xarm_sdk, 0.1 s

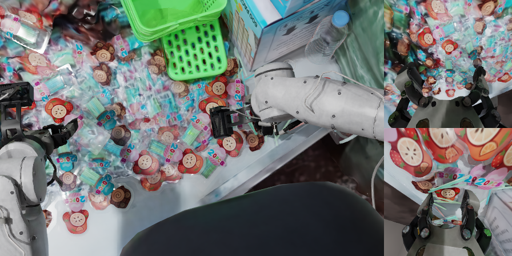R 377 -213 18, 4 0 -100, 99 -11 3, 69. L 454 246 166, 55 -9 -83, -15 -99 0, 120. Camera 181 8 1123, 19 -5 -98, -27 -96 0
right.set_servo_cartesian([377.2, -213.1, 18.2, 178.0, -0.5, 83.4])
right.set_gripper_position(487)
left.set_servo_cartesian([453.6, 245.8, 165.7, -180.0, -33.7, -8.8])
left.set_gripper_position(850)

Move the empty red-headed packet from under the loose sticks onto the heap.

right.set_servo_cartesian([377.5, -212.1, 18.0, 177.8, -0.1, 83.7])
right.set_gripper_position(494)
